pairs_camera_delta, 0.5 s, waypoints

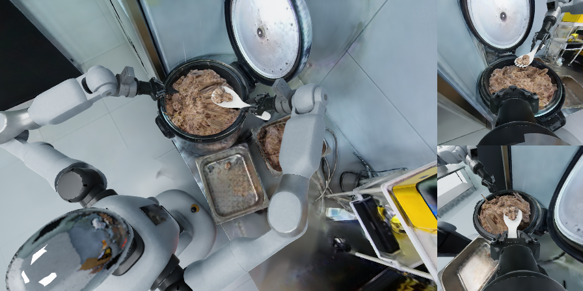R 104 -161 958, -58 -9 81, 53 -79 29, 35. L -172 -226 1002, 78 -4 62, 25 93 -25, 0. Camera 1219, 0 -27 -96

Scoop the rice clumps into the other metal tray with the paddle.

R: position x=+4 y=+2 z=-4 rotation rx=-0.2 ry=+0.4 rz=-0.4 grip=-35 | L: position x=-14 y=+6 z=+0 rotation rx=-0.1 ry=-0.1 rz=+0.1
